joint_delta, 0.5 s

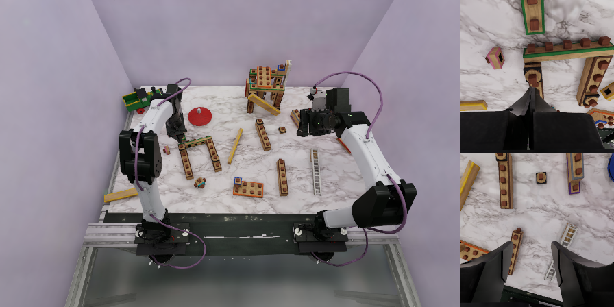R joints 5 80 75 -46 -10 -4, 345 -250 210, 59 21 -78, 24 -97 -9, 61. L joints -7 111 92 -61 -2 -17, 375 262 98, 17 2 -99, 20 -98 1, 0. Camera -161 69 939, 48 -3 -87, -1 -100 2

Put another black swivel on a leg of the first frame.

R500500500500500500499 L497509500505493506500
